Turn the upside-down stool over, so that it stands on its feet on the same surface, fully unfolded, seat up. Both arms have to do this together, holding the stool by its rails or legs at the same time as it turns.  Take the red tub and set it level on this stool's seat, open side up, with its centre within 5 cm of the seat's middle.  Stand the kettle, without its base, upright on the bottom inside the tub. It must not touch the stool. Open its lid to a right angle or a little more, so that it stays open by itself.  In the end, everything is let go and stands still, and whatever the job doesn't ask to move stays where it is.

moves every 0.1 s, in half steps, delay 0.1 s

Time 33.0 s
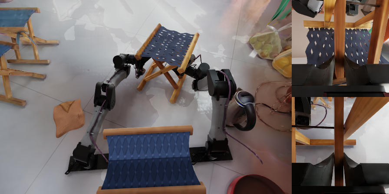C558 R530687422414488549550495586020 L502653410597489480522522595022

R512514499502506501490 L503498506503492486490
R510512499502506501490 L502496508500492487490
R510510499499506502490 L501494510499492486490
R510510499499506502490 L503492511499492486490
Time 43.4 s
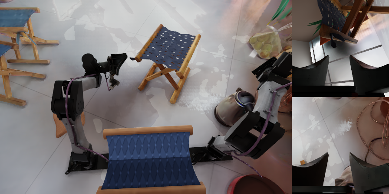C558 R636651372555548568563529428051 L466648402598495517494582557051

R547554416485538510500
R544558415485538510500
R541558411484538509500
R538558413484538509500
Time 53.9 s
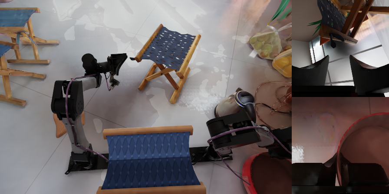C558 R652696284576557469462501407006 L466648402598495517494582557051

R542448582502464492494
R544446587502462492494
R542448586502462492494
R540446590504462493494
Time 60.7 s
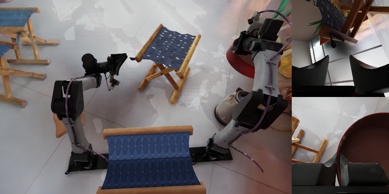C558 R598636407492550586599514501006 L466648402598495517494582557051

R442474507504480488494
R442474507504482488494
R435474503504480488494
R421466503505478487494
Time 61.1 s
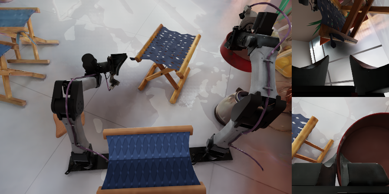C558 R589631407486549586599510510006 L466648402598495517494582557051

R441476504504482488494
R443478501504482488494
R438480501504482488494
R423476499504480488494
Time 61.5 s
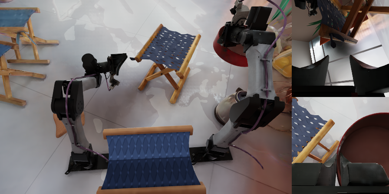C558 R578625406478547586598506521006 L466648402598495517494582557051

R440482502504484488494
R442486503504484488494
R440490502502484488494
R425488500502480488494
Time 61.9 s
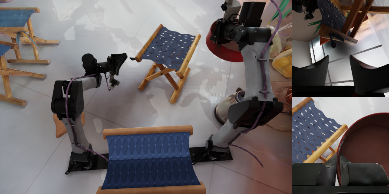C558 R567619404471545585595502531006 L466648402598495517494582557051

R442496507501484489494
R440506511499484490494
R434518512496484491494
R417520514496480491494
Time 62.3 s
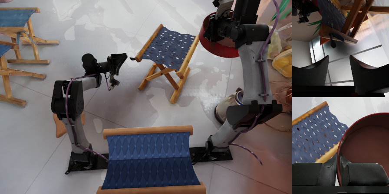C558 R556612401464542583591498540006 L466648402598495517494582557051

R438528519493484492494
R438534519493484492494
R430534519493482492494
R413534514493478492494
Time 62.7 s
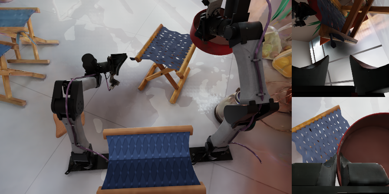C558 R545610399457542580587496549006 L466648402598495517494582557051

R430534517495482493494
R431538515492482493494
R424542514492482493494
R407544511492476493494
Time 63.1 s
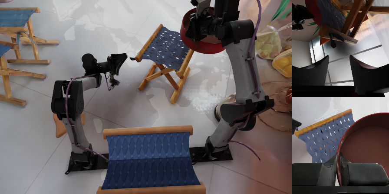C558 R534609398449542575582495558006 L466648402598495517494582557051

R427546513492482493494
R427548513491482495494
R422550510489480494494
R404552505488474496494
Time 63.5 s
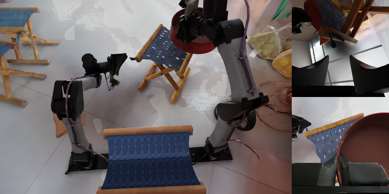C558 R523610396442542570576496565006 L466648402598495517494582557051

R423554508488480496494
R425560505488480496494
R428558502488480496494
R424560502488480498494
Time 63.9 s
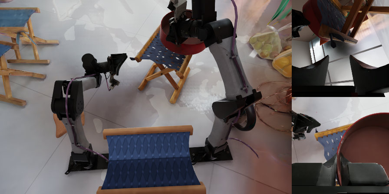C558 R513612394436544563569497572006 L466648402598495517494582557051

R425564505488480498494
R444560511488486496494
R458566511488490496494
R466572513488492496494
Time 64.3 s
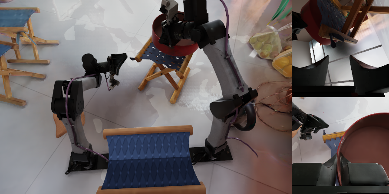C558 R505614392431543558563498577006 L466648402598495517494582557051

R467580511487492495494
R470570500487492495494
R473552495490492497494
R477538492492492498494
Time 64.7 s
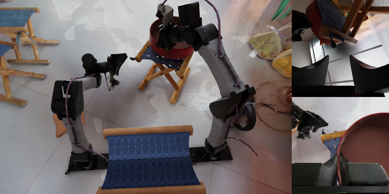C558 R503621395430546555562500578006 L466648402598495517494582557051

R481536492494494499494
R483536493495494497494
R486540492495496497494
R486536492495496497494
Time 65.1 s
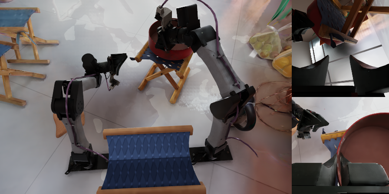C558 R502623395430545554561500579006 L466648402598495517494582557051

R487534491493496496494
R486534492493496496494
R487534495493496496494
R486534492493496496494
R486534492493496496494
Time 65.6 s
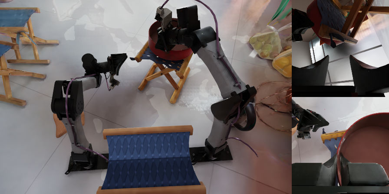C558 R502623394429545554561500579006 L466648402598495517494582557051

R487530495492496498494
R489526499492498498494
R491524500493498501494
R491522500493498501494
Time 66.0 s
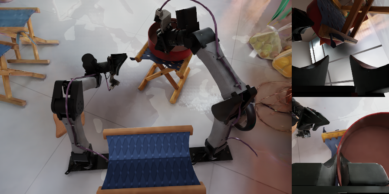C558 R501625393429546554560499580006 L466648402598495517494582557051

R493518501493498501494
R496514500493500501494
R496514500493500501494
R495514502493500501494
R495512502493500501494
R495512502
R495512502
R495510502
R495510502
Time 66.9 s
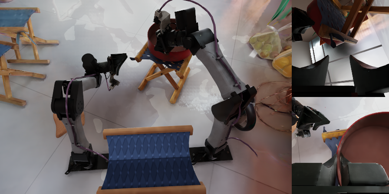C558 R501625393429546553560499580006 L466648402598495517494582557051

R495508502
R497506501
R497506501
R497504501
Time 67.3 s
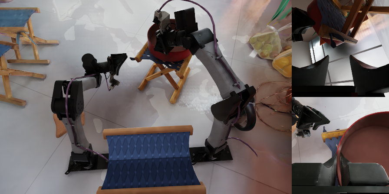C558 R501626394429547553560500580006 L466648402598495517494582557051

R498504499497498501540
R498504499499498502540
R501500503504500497540
R510488503511502497540
R513484505512502495536
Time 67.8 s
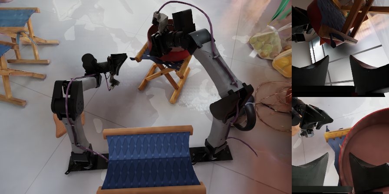C558 R498629393427548549559506581060 L466648402598495517494582557051

R515486506512504495517
R515488506509504496500
R514488503508504498500
R511488501505502498500
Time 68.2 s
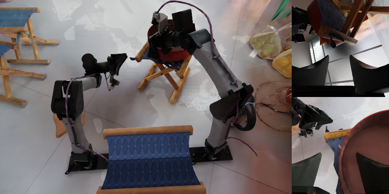C558 R499628393428548550559504581085 L466648402598495517494582557051

R510488499
R510480494
R512472491
R521440482
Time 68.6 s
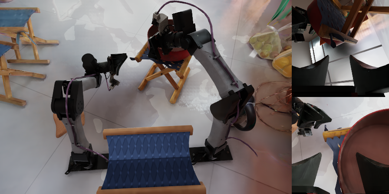C558 R500629393429549550559503581085 L466648402598495517494582557051

R530412478507500504500
R549412485510506503500
R561438492507512499500
R569466494501514494500
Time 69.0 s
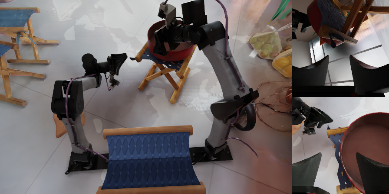C558 R506617387430549553561500580085 L466648402598495517494582557051

R547472498504510497500
R553470499506514497500
R566480492504516493500
R584476488504522488500
